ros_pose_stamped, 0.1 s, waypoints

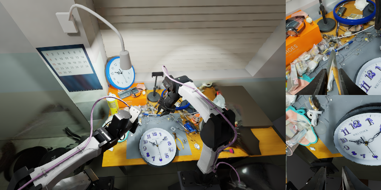R 307 -94 207, -14 44 -89, -51 -80 -32, 19. L 285 44 224, 72 -47 -51, -60 -79 -11, 14. Camera -66 27 822, 65 -4 -76, -6 -100 0
right_pose: {position: {x: 0.3066, y: -0.0936, z: 0.2068}, orientation: {x: -0.940, y: 0.242, z: 0.129, w: 0.202}}
right_gripper: {position: 0.0186}
left_pose: {position: {x: 0.2848, y: 0.0436, z: 0.2238}, orientation: {x: 0.816, y: -0.301, z: 0.481, w: 0.109}}
left_gripper: {position: 0.0140}

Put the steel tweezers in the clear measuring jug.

right_pose: {position: {x: 0.3023, y: -0.1196, z: 0.1867}, orientation: {x: -0.967, y: 0.162, z: 0.114, w: 0.162}}
right_gripper: {position: 0.0183}
left_pose: {position: {x: 0.2789, y: 0.0773, z: 0.2140}, orientation: {x: 0.868, y: -0.293, z: 0.389, w: 0.097}}
left_gripper: {position: 0.0097}
